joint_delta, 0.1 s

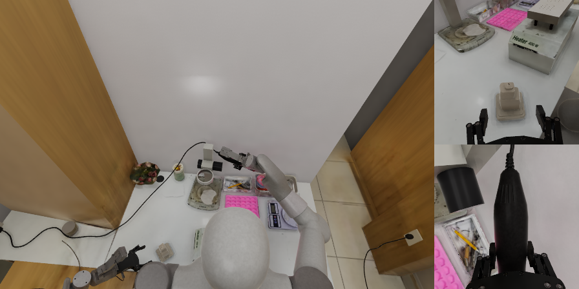R joints 67 19 -56 -81 -12 57 54, 616 -14 273, 60 30 -74, 80 -29 53, 44. L joints 78 36 -48 -102 -41 -24 -70, 139 380 133, 57 -68 -46, -77 -64 0, 70. Camera -102 51 1223, 66 4 -75, 9 -100 2

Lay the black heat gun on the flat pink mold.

R483502518505510493494456 L500500500500500500500501
